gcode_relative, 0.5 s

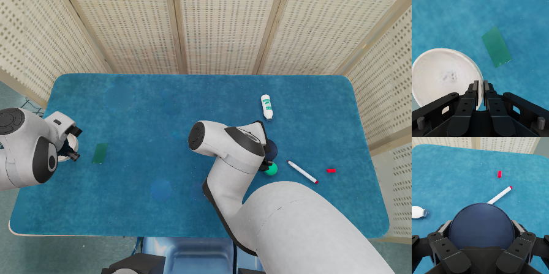R 503 -168 168, 20 -67 -71, -96 -29 0, 79. L 418 511 130, 6 17 -98, -39 -90 -18, 7. Camera 250 4 884, 36 5 -93, 13 -99 0

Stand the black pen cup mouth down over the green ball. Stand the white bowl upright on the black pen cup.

T1 G91 G1 X-14.0 Y-47.8 Z-23.8 A1.5 B0.5 C-0.1 S39.4
T2 G91 G1 X0.0 Y0.0 Z0.0 A0.0 B0.0 C0.0 S0.0
